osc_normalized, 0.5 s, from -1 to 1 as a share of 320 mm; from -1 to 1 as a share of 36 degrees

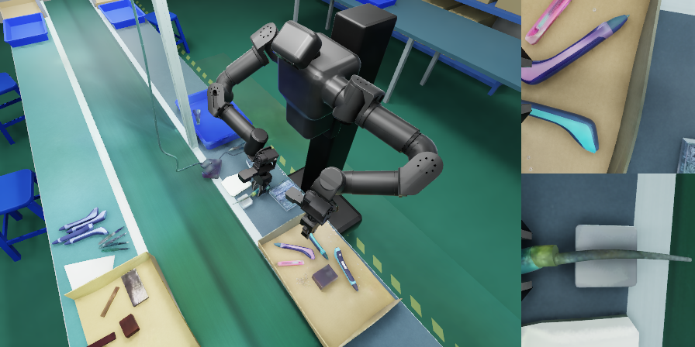R 251 45 27, 21 2 -98, 8 -100 0, 35. L 229 375 122, 0 0 -100, -98 -19 0, 31. Camera 679 704 1125, -35 -52 -78, -84 55 1

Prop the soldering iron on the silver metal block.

[-0.001, 0.002, 0.056, 0.001, 0.003, 0.002, 0.27, 0.000, 0.000, 0.000, 0.000, 0.000, 0.000, 0.40]
